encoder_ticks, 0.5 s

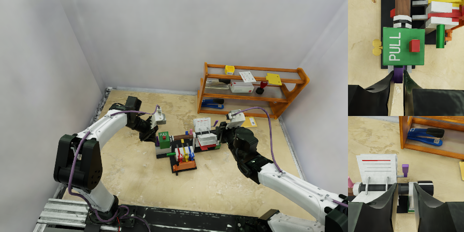R joints 35 73 37 23 17 3, 363 -130 193, 94 25 -22, 25 -97 0, 23. L joints -9 96 70 -48 44 58, 319 164 120, 9 -72 -69, -96 -24 12, 12. Camera -83 53 819, 62 4 -79, 8 -100 2
2451,2882,2471,2314,2246,2082,23,1945,3141,2849,1500,2553,2706,12

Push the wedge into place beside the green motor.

2451,2882,2471,2314,2246,2082,24,1911,3086,2763,1612,2493,2682,0
